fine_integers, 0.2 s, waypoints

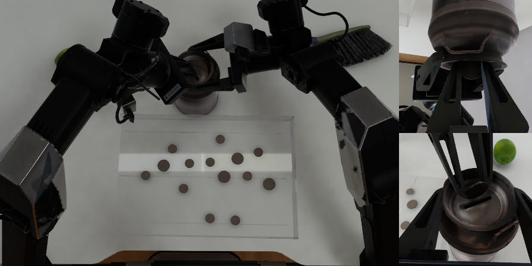R 409 16 154, -9 96 -25, 99 10 1, 70. L 401 33 163, 31 -55 -78, 87 50 -1, 23. Camera 103 1 876, 25 1 -97, 0 -100 -1
40887,1558,15430,-13077,-14569,-10214,6961,40053,3258,16326,12547,21860,-4562,2283

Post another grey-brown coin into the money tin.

40896,1565,15438,-13071,-14562,-10208,5870,40204,3394,16726,12458,21778,-4430,1196
